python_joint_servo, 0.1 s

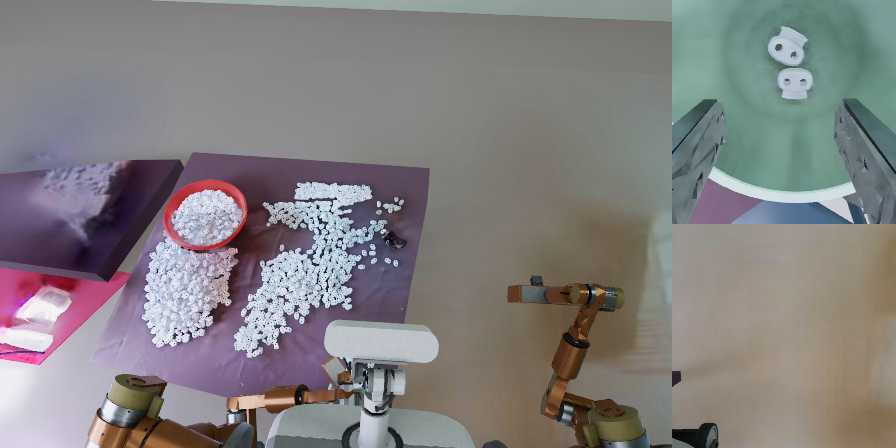R joints 157 -68 -63 -116 15 125 -3, 427 -465 163, 29 -1 -96, -1 -100 0, 84. L joints 24 105 -28 -104 -11 126 -36, 149 37 88, 0 1 -100, -78 -62 -1, 36. Camera 6 54 1358, 46 3 -89, 6 -100 0
right.servo_j([2.739, -1.195, -1.095, -2.016, 0.261, 2.188, -0.054])
right.gripper.move(0.084)
left.servo_j([0.420, 1.834, -0.490, -1.814, -0.200, 2.200, -0.624])
left.gripper.move(0.036)

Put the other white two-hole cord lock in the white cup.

pass
